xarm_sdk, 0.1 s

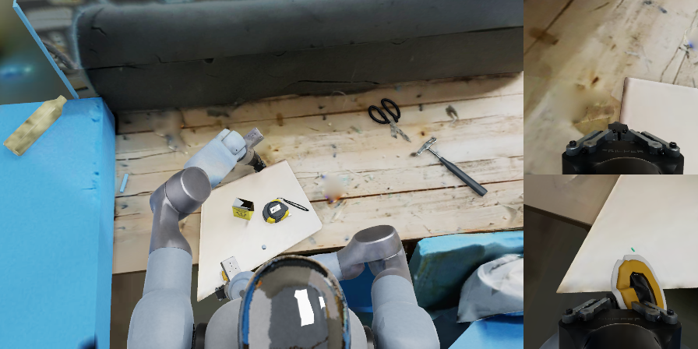R 217 161 6, 16 28 -95, 48 -86 -17, 0. L 648 35 12, 21 -36 -91, -82 -57 4, 0. Camera -30 38 1455, 41 1 -91, 2 -100 0
right.set_servo_cartesian([216.7, 160.9, 6.3, -169.6, -15.8, 26.0])
right.set_gripper_position(0)
left.set_servo_cartesian([648.3, 35.2, 11.8, 177.4, -24.7, -54.2])
left.set_gripper_position(0)

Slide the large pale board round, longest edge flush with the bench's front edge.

right.set_servo_cartesian([240.4, 178.5, 9.3, -169.0, -18.5, 25.4])
left.set_servo_cartesian([639.6, 12.7, 8.2, 176.7, -26.1, -55.9])
